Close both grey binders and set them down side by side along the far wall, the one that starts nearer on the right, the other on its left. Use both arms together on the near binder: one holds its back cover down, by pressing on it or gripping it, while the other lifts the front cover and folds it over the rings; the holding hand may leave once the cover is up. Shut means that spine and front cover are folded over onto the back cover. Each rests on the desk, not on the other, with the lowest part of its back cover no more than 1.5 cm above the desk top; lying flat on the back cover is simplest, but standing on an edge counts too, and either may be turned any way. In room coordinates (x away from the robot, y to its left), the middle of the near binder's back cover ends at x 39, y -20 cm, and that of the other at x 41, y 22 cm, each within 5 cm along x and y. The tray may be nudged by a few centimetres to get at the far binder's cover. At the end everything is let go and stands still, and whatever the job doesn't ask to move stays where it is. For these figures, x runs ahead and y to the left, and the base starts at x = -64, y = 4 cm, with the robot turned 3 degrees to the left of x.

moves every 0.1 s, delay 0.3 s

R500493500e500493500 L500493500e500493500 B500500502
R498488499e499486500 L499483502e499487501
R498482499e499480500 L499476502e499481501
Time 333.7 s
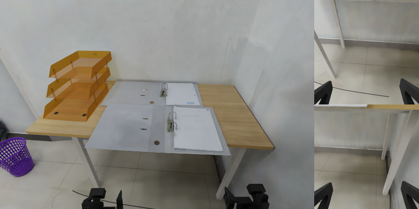C535 R579652328499533594600500501089e573646169 L455655325500535594600499500089e461644166 E500536

R498480500e500478500 L499475501e499478501
R498479500e500478500 L499475501e499478501
R498478500e500477500 L499474501e499478501
R498479499e500477500 L499474501e499478501
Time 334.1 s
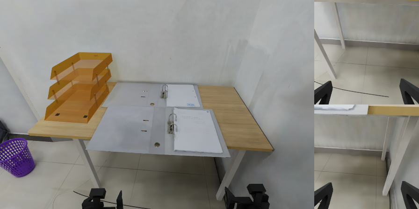C536 R578653328499533594600500501089e572647168 L454657325500535594600499500089e461645165 E500536

R498479499e500477500 L499475502e499478501
R498479499e499477500 L500475501e499478501
R498479500e499477500 L500475501e500478501
R498479500e500478500 L500476501e500478500
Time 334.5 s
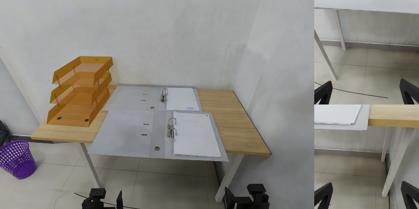C535 R579653325499533594600500501089e572647166 L454656322500535594600499500089e461645163 E500536

R499479500e500477500 L500476501e499478500
R499479500e500477500 L500476500e499478500
R498479499e499477500 L500476500e499478500
R498479499e499477499 L500476501e500478500
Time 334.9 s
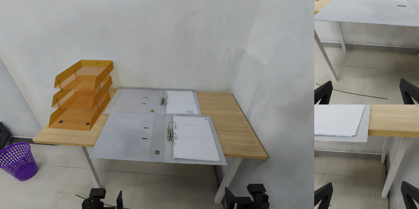C534 R580650330499533594600500501089e574643171 L456653328500535594600499500089e462642168 E500536

R498479500e499477500 L499476501e500478501
R498478500e500477500 L499476501e499478500
R498479500e500477500 L500476500e499478500
R498479499e500477500 L500476500e499478500
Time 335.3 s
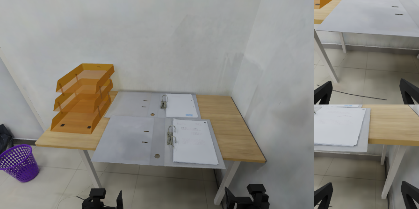C535 R575656327500533594600500500089e566650167 L450660325501535594600499499089e455649166 E500536

R498479499e499477499 L500476501e500478500
R499479499e499477500 L500476501e500478501
R498479500e499478500 L500476501e499478500
R498480500e500479500 L500478500e499479500
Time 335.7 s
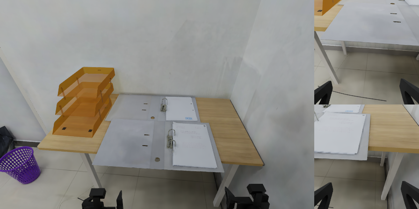C535 R575656328500533594600500500089e567650169 L450660327501535594600499499089e456648167 E500536

R498487500e500486500 L500484500e499486500
R498494500e500492500 L500491501e500492500
R498498499e500496500 L499495501e500497501
Re500498500 L499497501e499498500
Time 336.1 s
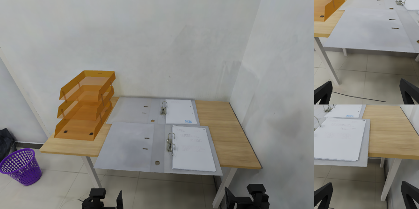C534 R581651330498533594600500502089e576645171 L456654326499535594600499501089e465644166 E500536

Re499498500 Le499498500
L500498500
L500498500
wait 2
R495501501500500505500 L497502498501500500495
R490504502500500509500 L493506496503499500495
R484506502500501515495 L488512493504498501489
R481508503500501518495e486499502 L487519490503498500492
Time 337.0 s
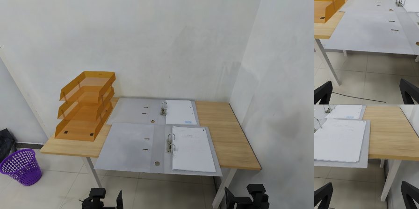C534 R580652330498533594600501502089e575645171 L456654326499534594600499501088e465644166 E500536

R479508504500501519494e490499502 L486520489503499500489
R480509504500500517500 L486517490504499500493e492492489
R482509504501501518500 L486517490504499501489e492493490
R479509504501501519500e491499502 L486518490504499501493
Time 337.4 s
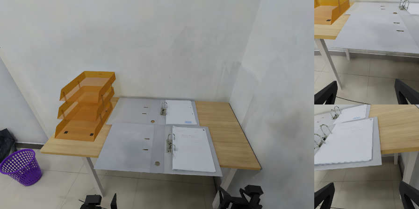C534 R573655331491532594597523502084e569645171 L451658324496528596600500504074e464642163 E500536

R479509503500501519494e499499501 L485518490505498501489
R481510503500500517494 L487518490504498500492
R485509504500501517494 L487518490504499500488
R480509504500501519500e499500503 L486517490504499500493
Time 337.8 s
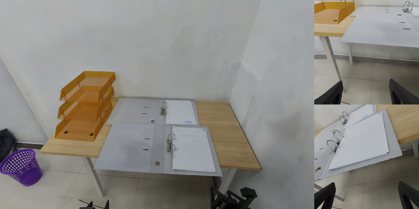C535 R561662330483528595587549501080e560649171 L442668320495521598600501505060e458644159 E500536

R477508504500501519495e507500502 L486518490504498500489
R481510503500500517500 L486517491505498500493
R486510503500501517500 L487517491505498500488e495498499
R479508503500501519500e501500504 L487518490504499500492e495498499
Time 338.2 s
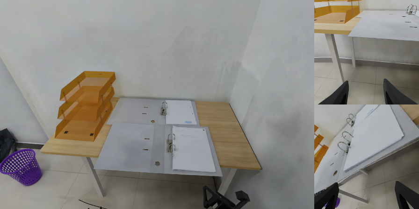C535 R552666332477522595571570500073e557649172 L437675316493514599600501507044e458643158 E500536

R477508504500501519494e509501505 L485517490504499500489
R482510504500499516494 L485516491504498500493
R488510505500501516494 L486516491504498501489
R480508504500501518500e501501507 L487516492505499501493
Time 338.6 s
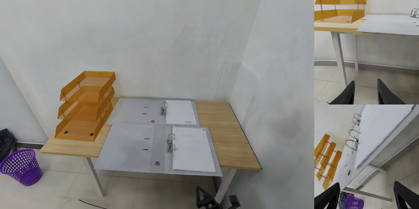C535 R544670333473515595549587500069e557649173 L432681313491506599600500509028e457643157 E500536

R476508504500501520500e506502507 L486516492505499500490
R480509503501500517500 L485516493505498500493
R491510504500501514495 L488512494504499500494
R487506503500501513495e506502507 L489510495503499500500
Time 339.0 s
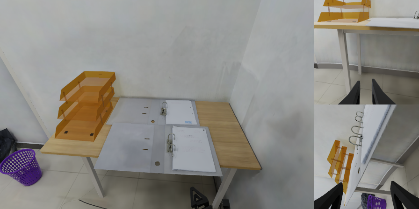C535 R536674334470508595525597500062e557650175 L426688309488500599599500512014e457643158 E500536

R487502503500500510500e515503507 L492506497
R493502502500499505500 L494504499502499501500
R504502503500501502500 L497501500502500501496
R500500501e515501503 L498500500
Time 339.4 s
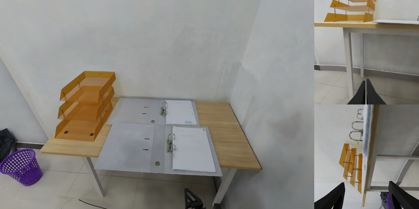C535 R529677335470502595504600500057e557651177 L422694306486494599599500514002e456644160 E500536

R498499501e515501503
L498499500
R507500502
L499498500
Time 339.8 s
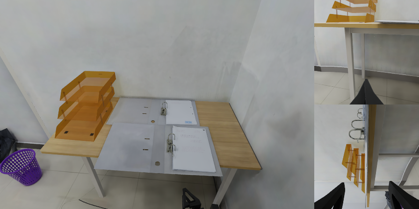C535 R527678335470500595500600500057e561652179 L421695305486493599599500514000e456645161 E500536

R498499499 L499498501
L499498501
L499498501
L499498500
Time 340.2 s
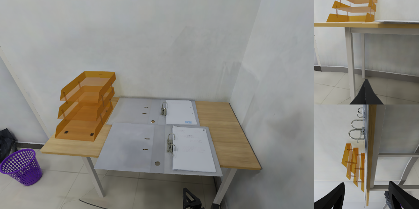C535 R529678335470500595501600500057e563652179 L421695305486493599599500514000e456645161 E500536

hold
hold
B502501494
B503503488
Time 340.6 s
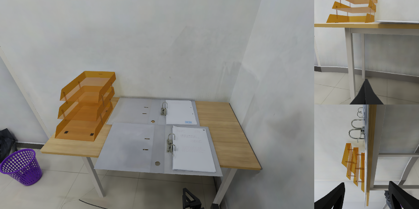C535 R529678335470500595501600500057e563652179 L420695306486492599599500514000e456645161 E500536

B505505484
B506506482
B507507481
B507507482
B507507482
B507507482
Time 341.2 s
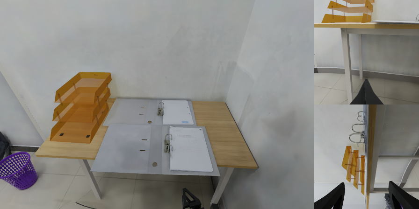C534 R532674337470500595501600500057e567649180 L424691307486492599599500514000e460641162 E500536

B507507482
B508507481
B508507481
B508507481
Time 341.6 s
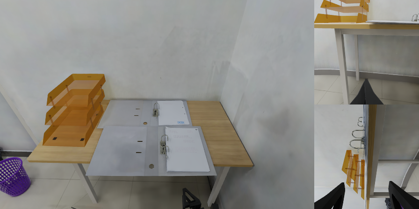C535 R525677338470500595501600500057e559652181 L417694308486492599599500514000e452644164 E500536

B507507481
B507507482
B507506482
B507507482
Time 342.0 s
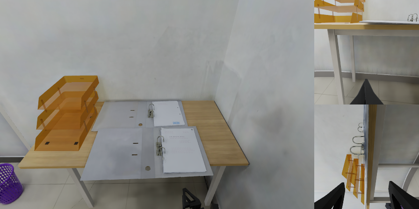C534 R528675336471500596501600500057e561650179 L420692307487492599599500513000e454642162 E500536

B507507482
B507507481
B507507481
B507507482
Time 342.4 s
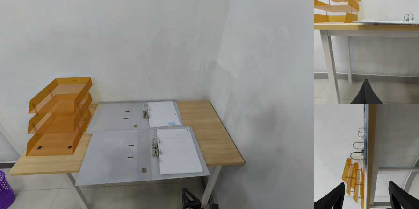C535 R531680335471500596501600500057e565654179 L423696306487492599599500513000e457646161 E500536

B507507482
B507507482
B507507481
B507507481
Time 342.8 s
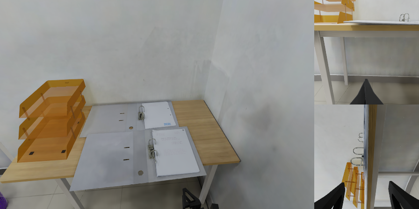C535 R532679334471500596501600500057e565653178 L424695306487492599599500513000e457646161 E500536

B507507482
B507507482
B507507482
B507507482
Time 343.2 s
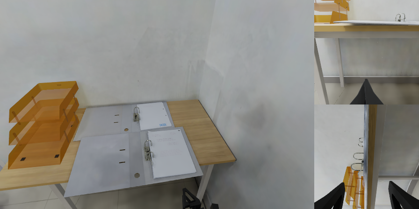C535 R527675333471500596501600500057e560650176 L419692305488492599599500513000e452642160 E500536

B507507481
B507507481
B507507481
B507507482
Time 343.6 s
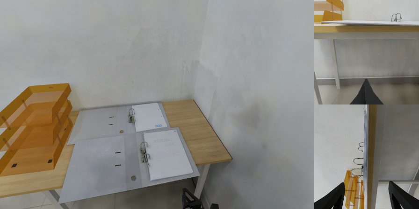C535 R525675333472500596501600500057e557650176 L416692305488492599599500512000e449642160 E500536

B507507482
B506507482
B506507482
B507507481
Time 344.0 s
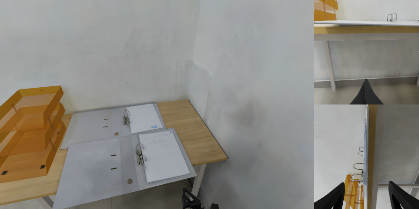C535 R530681336472500596501600500057e561655179 L421698308488492599599500512000e453648163 E500536

B507507481
B505505487
B503503493
hold
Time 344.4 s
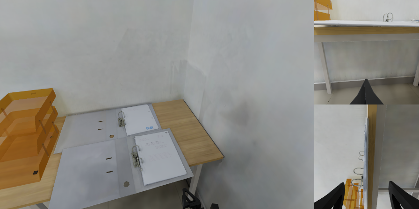C535 R527679339472500596501600500057e559653182 L418695311488492599599500512000e451645166 E500536

hold
hold
hold
E580597
